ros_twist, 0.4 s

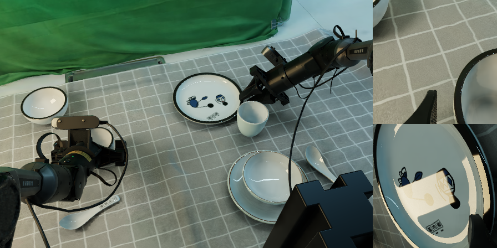R 451 -202 29, 23 67 -71, -25 -66 -70, 25. L 377 191 54, 75 -21 -63, -27 -96 1, 96. Camera -92 109 661, 61 -16 -77, -26 -97 0

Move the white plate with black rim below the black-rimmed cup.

right_twist: {linear: {x: 0.002, y: 0.011, z: -0.010}, angular: {x: 0.00, y: 0.00, z: 0.00}}
right_gripper: {position: 0.026}
left_twist: {linear: {x: -0.151, y: 0.059, z: 0.092}, angular: {x: 0.36, y: 0.17, z: -0.20}}
left_gripper: {position: 0.097}
